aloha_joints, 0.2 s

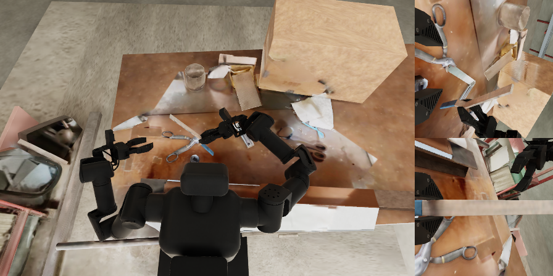R joints -52 -43 53 -102 -55 46 49, 428 28 187, -14 84 -52, 95 -4 -32, 26. L joints 10 28 43 -136 24 79 -72, 372 296 239, 55 -72 -42, -60 -69 41, 66. Camera -169 -26 1324, 47 2 -88, 4 -100 0
[0.168, 0.496, 0.754, -2.380, 0.412, 1.383, -1.265, 0.61, -0.916, -0.753, 0.933, -1.786, -0.964, 0.805, 0.855, 0.24]

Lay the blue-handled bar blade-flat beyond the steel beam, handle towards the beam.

[-0.025, 0.469, 0.607, -2.283, 0.463, 1.449, -1.243, 0.60, -0.823, -0.698, 0.826, -1.661, -1.051, 0.725, 0.925, 0.05]
